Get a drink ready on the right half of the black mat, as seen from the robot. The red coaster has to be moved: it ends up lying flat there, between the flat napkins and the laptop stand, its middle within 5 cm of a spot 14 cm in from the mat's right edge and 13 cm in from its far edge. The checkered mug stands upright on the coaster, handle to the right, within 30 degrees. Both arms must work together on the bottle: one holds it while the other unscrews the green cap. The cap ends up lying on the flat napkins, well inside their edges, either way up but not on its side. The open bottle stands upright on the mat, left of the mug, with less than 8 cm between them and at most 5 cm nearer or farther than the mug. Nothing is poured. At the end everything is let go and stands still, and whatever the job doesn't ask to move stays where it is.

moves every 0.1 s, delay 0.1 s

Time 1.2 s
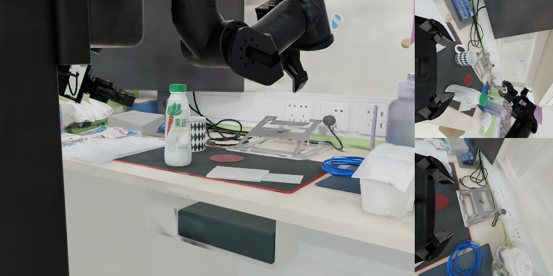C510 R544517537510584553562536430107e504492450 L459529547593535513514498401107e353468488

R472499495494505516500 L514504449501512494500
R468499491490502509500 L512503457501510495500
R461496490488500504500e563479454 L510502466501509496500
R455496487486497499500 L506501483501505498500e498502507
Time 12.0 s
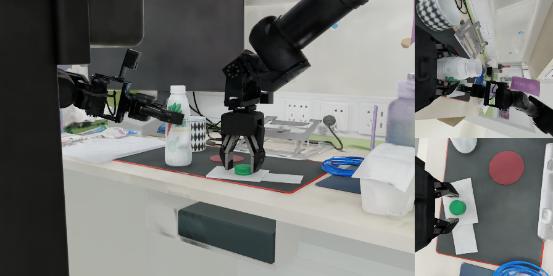C510 R519559497500600499587499451056e562450450 L487535526597526496495500400058e366481496

R494473547501512500521
R490483562502515500527
R490492566502516499517
R488499564501515500518e479522537
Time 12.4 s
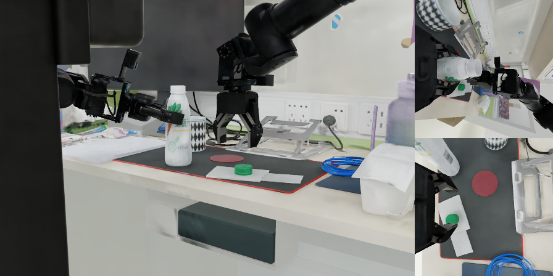C510 R517550515500600499577499436083e561450458 L487535526597526496495500400058e366481496

R486503561501515500511e475524536
R488504546500513501510
R490502532500508501506
R497501516500504500500
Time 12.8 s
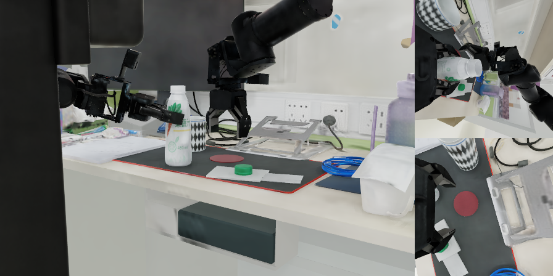C510 R512551536500600500563500422099e553457471 L487535526597526496495500400058e366481496

R498500505
hold
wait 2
R500513500
R500526500
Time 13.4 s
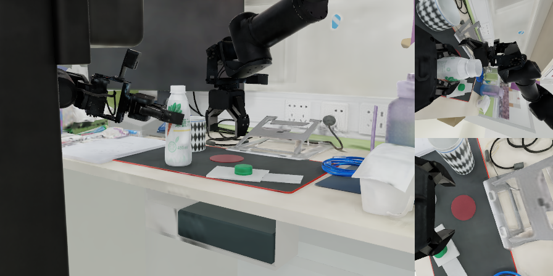C510 R512552539500600500561500421101e551458474 L487535526597526496495500400057e366481496

R499536497
R498538497
R499528497
R499516498
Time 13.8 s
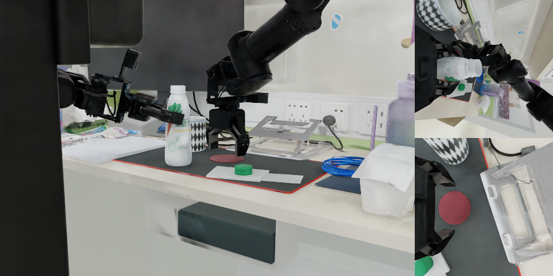C510 R512565539500600500561500421101e546463476 L487535526597526496495500400057e366481496

R500509500
R499508500e495507498
R499504499500499500492e497505497
R498500499500500500492
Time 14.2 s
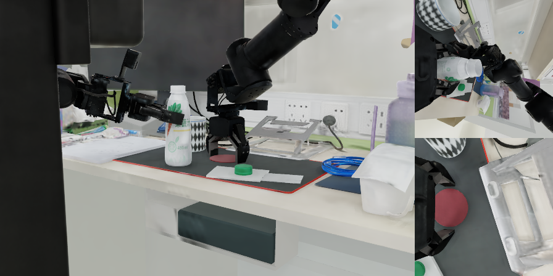C510 R512568539500600500561500421101e544465477 L487535526597526496495500400057e366481496

R499498498500500500484
R500498497500500500486
R500498497500500500483
R500499498500500500486
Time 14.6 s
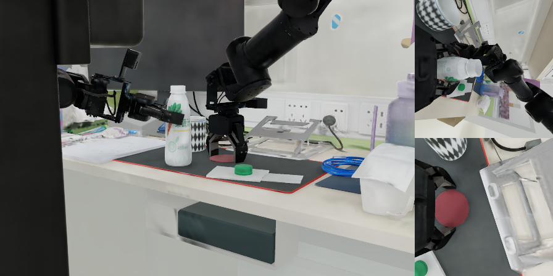C510 R512567539500600500561500421090e544465476 L487535526597526496495500400057e366481496

R500499498500500500487
R500499498500500500489
R500490497500499500467
R501481498500500500467
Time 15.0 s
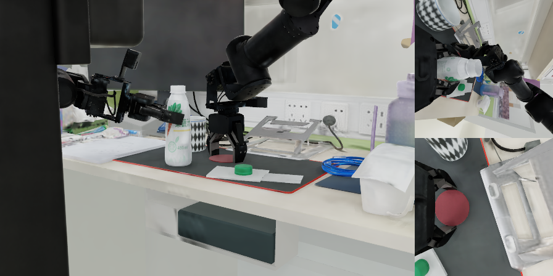C510 R512566539500600500561500421088e545464475 L487535526597526496495500400057e366481496

R505476500500500500460
R506476501501500500460
R505485501501500500460
R503494501
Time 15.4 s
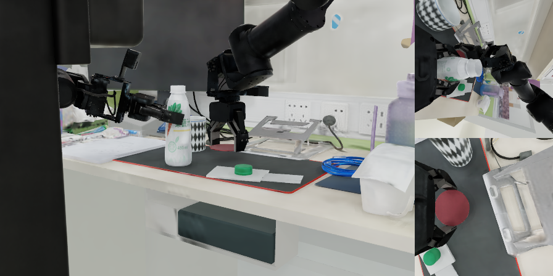C510 R512558538500600499561500421088e549462473 L487535526597526496495500400057e366481496

R501498501
R501499501
R501499501
hold
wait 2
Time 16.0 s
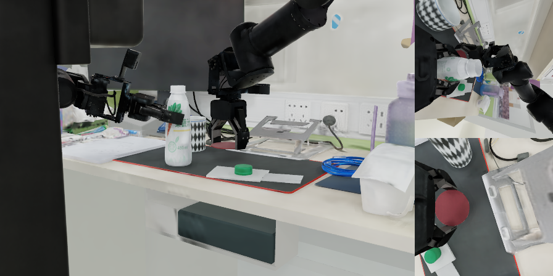C510 R513557538500600500561500421088e551461470 L487535526597526496495500400057e366481496

hold
R511499491500504500490
R523499481500508500490
R539501469500512500490
R546501461499515500490
R544509462499514500490
